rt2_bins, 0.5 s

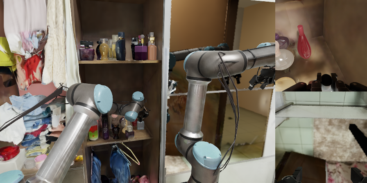R 265 -899 417, 48 0 -88, -2 100 -1, 88. L 647 -250 125, 60 -22 -77, -34 -94 0, 20. Camera -554 53 634, 95 -22 -22, -23 -97 0

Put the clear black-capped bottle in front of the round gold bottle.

0 128 128 128 128 128 128 0 128 131 127 128 128 130 254
